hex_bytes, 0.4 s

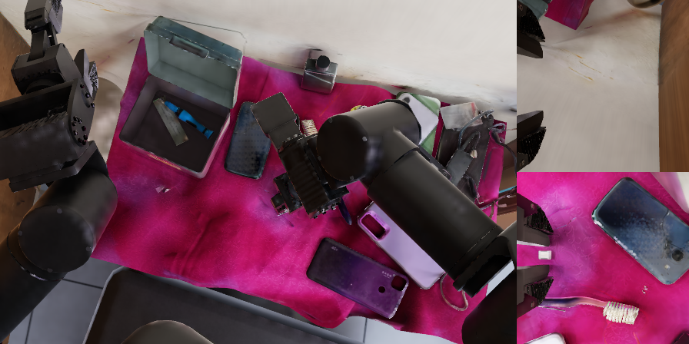R 69 1045 121, 0 100 0, 89 0 45, 22. L -244 799 310, -8 67 74, -27 -73 63, 62. Camera 1060, 0 99 15, 100 0 0

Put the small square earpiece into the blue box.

8088077F3800800800BA18008008008008008003FF
